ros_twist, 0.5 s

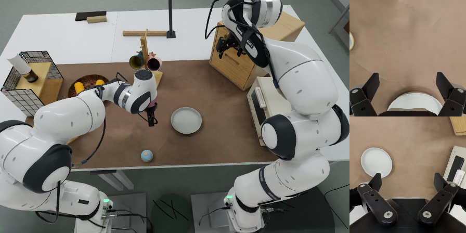R 550 -306 398, 1 5 -100, 14 -99 -5, 88. L 401 78 113, 0 0 -100, 100 5 0, 88. Camera -140 -19 1028, 51 -3 -86, -5 -100 0

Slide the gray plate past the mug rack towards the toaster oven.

finished: true
